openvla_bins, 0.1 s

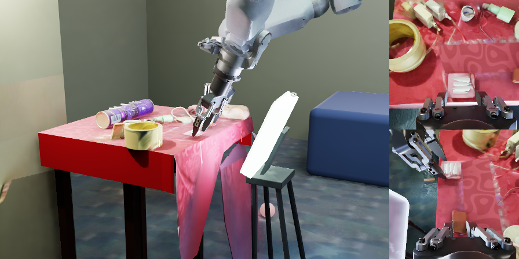R 48 -27 1375, -27 94 -22, -86 -13 49, 24. L 13 4 1254, -38 81 44, 50 -22 83, 50. Camera 347, 0 -97 -26

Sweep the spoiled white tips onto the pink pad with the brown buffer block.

128 129 128 128 128 128 28 127 129 129 128 128 128 101
